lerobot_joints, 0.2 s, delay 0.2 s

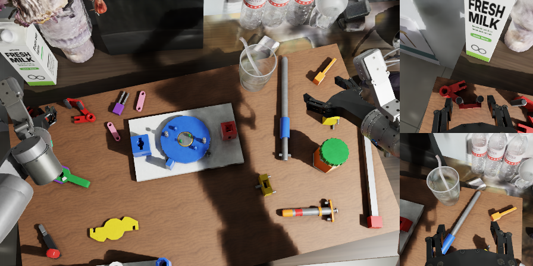R joints -5 16 22 -115 -9 55 49, 469 -313 226, 78 25 -58, 29 -96 -3, 72. L joints -56 43 82 -74 -103 10 45, 607 312 94, 68 19 -70, 27 -96 0, 57. Camera 169 19 1042, 31 -7 -95, -23 -97 0
{"right_j1.pos": -5.5, "right_j2.pos": 16.1, "right_j3.pos": 21.8, "right_j4.pos": -115.3, "right_j5.pos": -9.5, "right_j6.pos": 55.0, "right_j7.pos": 49.0, "right_grip.pos": 100, "left_j1.pos": -56.2, "left_j2.pos": 43.5, "left_j3.pos": 82.2, "left_j4.pos": -74.2, "left_j5.pos": -103.5, "left_j6.pos": 9.6, "left_j7.pos": 44.8, "left_grip.pos": 79}

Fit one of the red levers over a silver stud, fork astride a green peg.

{"right_j1.pos": -5.5, "right_j2.pos": 16.1, "right_j3.pos": 21.8, "right_j4.pos": -115.3, "right_j5.pos": -9.5, "right_j6.pos": 55.0, "right_j7.pos": 49.0, "right_grip.pos": 100, "left_j1.pos": -56.2, "left_j2.pos": 42.2, "left_j3.pos": 82.4, "left_j4.pos": -71.5, "left_j5.pos": -103.2, "left_j6.pos": 10.1, "left_j7.pos": 43.5, "left_grip.pos": 40}
